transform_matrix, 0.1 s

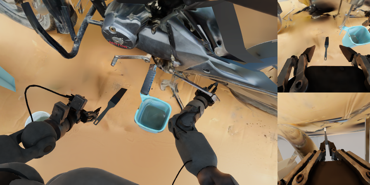R 636 -162 105, 89 -31 -32, 34 94 4, 10. L 320 290 239, 68 -12 -72, -18 -98 0, 79. Camera 113 10 1214, 31 12 -94, 37 -93 0
right matrix: -0.288 0.343 0.894 0.636 0.142 0.939 -0.314 -0.162 -0.947 0.036 -0.319 0.105; gripper: 0.010
left matrix: 0.711 -0.177 0.681 0.320 -0.127 -0.984 -0.123 0.290 0.692 0.001 -0.722 0.239; gripper: 0.079

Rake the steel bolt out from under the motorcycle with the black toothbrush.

right matrix: -0.321 0.379 0.868 0.657 0.162 0.925 -0.344 -0.175 -0.933 0.030 -0.359 0.098; gripper: 0.000
